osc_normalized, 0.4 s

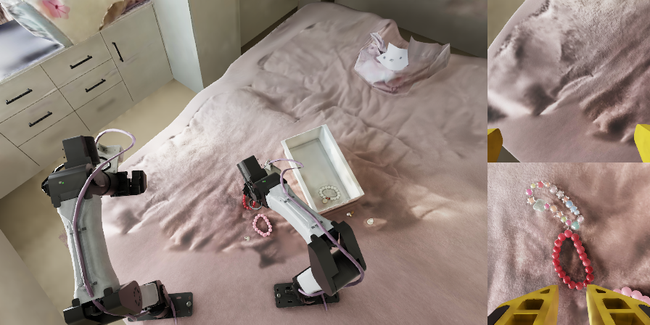R 318 -103 119, 45 2 -89, -53 -80 -28, 20. L 280 281 306, 48 1 -88, 1 -100 -1, 94. Camera -117 -39 979, 54 -3 -84, -8 -100 -2

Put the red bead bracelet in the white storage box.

[0.030, 0.149, -0.053, 0.088, 0.032, -0.130, 0.58, 0.000, 0.000, 0.000, 0.000, 0.000, 0.000, -1.00]
